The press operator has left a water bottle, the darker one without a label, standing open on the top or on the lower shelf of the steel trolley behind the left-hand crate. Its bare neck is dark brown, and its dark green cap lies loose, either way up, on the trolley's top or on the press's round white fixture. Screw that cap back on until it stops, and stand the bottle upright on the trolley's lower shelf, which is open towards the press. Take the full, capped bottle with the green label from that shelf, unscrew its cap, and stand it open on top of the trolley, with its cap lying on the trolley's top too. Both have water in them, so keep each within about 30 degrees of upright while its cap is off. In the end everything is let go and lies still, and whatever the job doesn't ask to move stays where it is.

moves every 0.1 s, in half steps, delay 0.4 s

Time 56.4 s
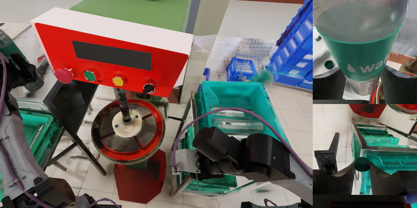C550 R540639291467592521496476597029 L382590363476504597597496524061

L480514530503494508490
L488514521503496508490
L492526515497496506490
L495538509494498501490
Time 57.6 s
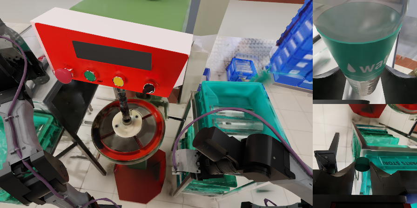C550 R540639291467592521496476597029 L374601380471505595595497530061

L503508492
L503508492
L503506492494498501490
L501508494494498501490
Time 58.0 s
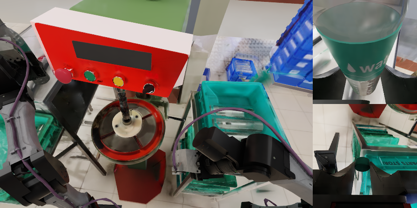C550 R540639291467592521496476597029 L374601380470502596596498530061

L501506494
L503506492
L501506494
L501506494
L501506494
L501506492
L503506494
L501504494
L501504494
L500506496
L500504496
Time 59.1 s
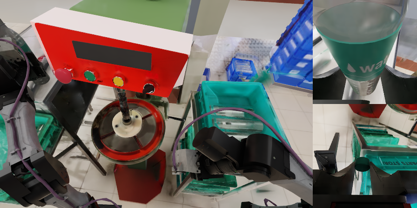C550 R540639291467592521496476597029 L374601380471502596596498529061

L501482492502498502527
L503458490505498507527
L504480484500498502523
L502522484492498497500
L503552470487498492500
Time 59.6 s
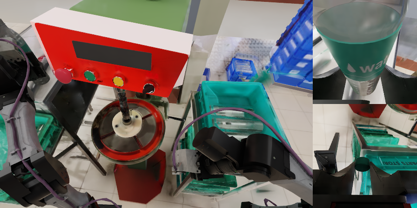C550 R540639291467592521496476597029 L374601380471502596596499529062

L505568458483498490500
L511566443483500490500
L510556431485500490500
L540572428485512474500
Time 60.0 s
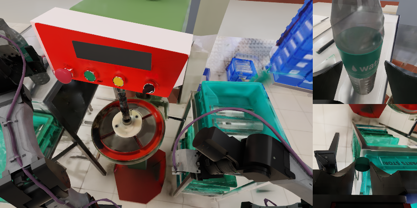C550 R540639291467592521496476597029 L377592375471495595596501530086

L570592434483524458500
L595612440481536439493
L609616448480542429493
L618614451481544423500
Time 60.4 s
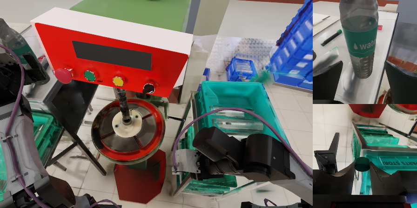C550 R540639291467592521496476597029 L381592363469495595595500531086

L626610454479546419500
R494496499500502504490 L630604453477546417500
R488496501501502510490 L632598453477546417500
R469490505503506527490 L636590455473546416500
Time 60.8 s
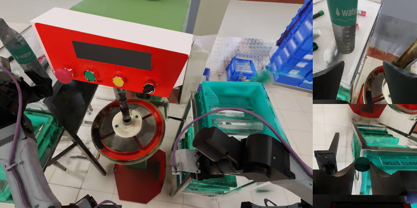C550 R540639291467592521496476597029 L397599350484503599597480517080

R459486503502510538490 L642586456471548416500
R449486502498514552490 L646580456467548418500
R437486501495516564490 L646578454465548417500
R428486500492518572490 L642574452461548419500
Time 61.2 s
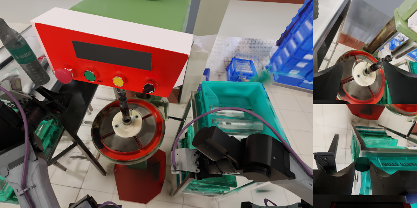C550 R537638292463590523498474597029 L418608340507509599587450498080

R426488500487518575490 L638572451457548421500
R426490500483516577490 L630566451452548424500
R425496501481514576490 L625564450448548428500
R427498504481512576490 L608560456447542436500
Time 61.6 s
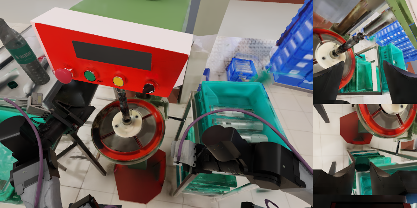C550 R524632296435568533514468594029 L442615331534508594563424484080

R427502502479510574490 L593560462446538441500
R430498510482508552490 L569556478449528452500
R431492522482506532490 L554554488450522462500
R434512533487506511490 L534552502455512473500
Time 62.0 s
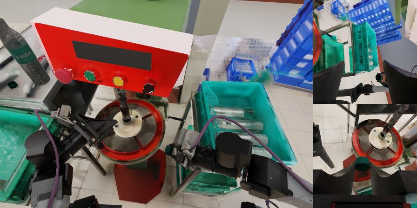C550 R508623300412525541536480591029 L466619320561502579531408478080

R440510531490504503490 L521550510462506482500
R453498525496504504490 L508546517469500488500
R461490522497502506490 L501546522472498495500
R470494519 L499546522476498497500
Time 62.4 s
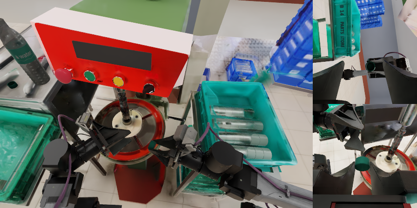C550 R495619302409498541542496591029 L479621311576496564507401486080

R472498517 L501546522478498499500
R480498514498502500490 L501546522478498499500
R487498511 L499546522478498499500
R493496507 L499546522478498499500
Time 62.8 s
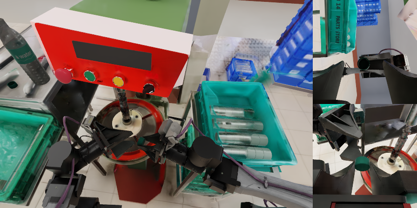C550 R487621306409499542542499591029 L480621310578495563501400491080

R497500506 L499546522478498499500
R497514506496502498490 L499548522478498499500
R500528504494502495490 L499548522480498500500
R499528506494502495490 L499548522480498502500
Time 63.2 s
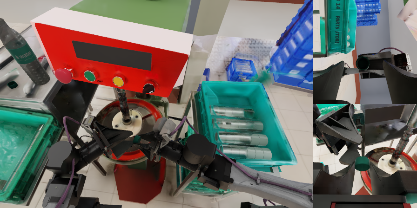C550 R484621307409499542542499591029 L481621311578495563500400492080

R499526506496502496490 L499546522480498502500
R499526506497502494490 L500546520480498500500
R500526504497502494490 L499546522478498499500
R500526504496502496490 L499546522478498501500
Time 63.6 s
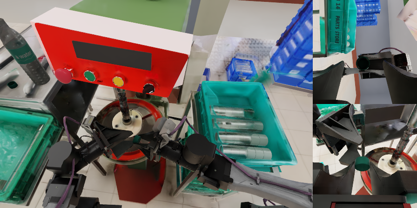C550 R484621307409499542542499591029 L480621311578495563500400492080

R500526504496502496490 L499546522478498501500
R500526504497502494490 L499546522478498501500
R500526504497502494490 L499546522480498502500
R500526504496502496490 L499544522480498500500
R500526504496502496490 L499546522480498500500
R500526504496502496490 L499546522478498501500
R499526506497502494490 L499546522478498501500
R500526504497502494490 L499546522478498501500
R502524504496502496490 L499544522480498500500
R502522504 L499544522480498500500
R502522504496502496490 L499546522478498501500
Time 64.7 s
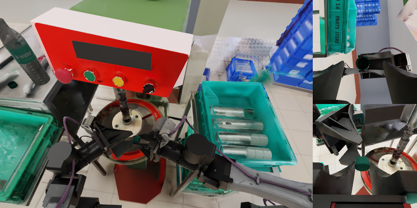C550 R484621307409499542542500591029 L480621310577495563500400492080

R502522504496502496490 L499546522478498501500
R502522504496502496490 L499546522480498502500
R502522504 L499544522480498500500
R502522504496502496490 L499544522480498500500
R502520504 L499546522478498501500
R502516504 L499546522478498501500
R502510502 L499546522480498502500
R502504502 L499544522480498500500
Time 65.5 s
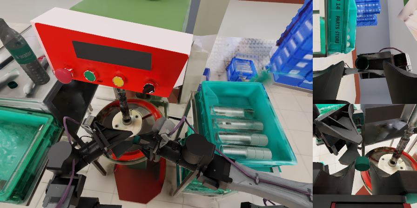C550 R484622307409500542542500591029 L480621310577495563500400492080

L499544522480498502500
R500500500 L500500500500500500500
hold
L500506504
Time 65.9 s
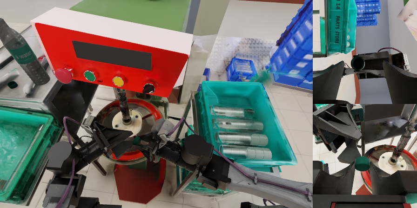C550 R484624307410501543543500590029 L480621311577495563500400492080

L500520516488500501500
L500522518486500500500
L502522518486500500500
L502522518486500500500
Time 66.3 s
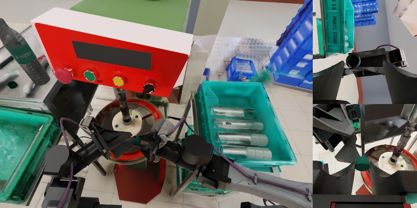C550 R484624307410501543543500590029 L480619308577491563500401486080

L500522518486500500500
L500522518486500500500
L500522518486500500500
L502522518486500500500
L502522516486500500500
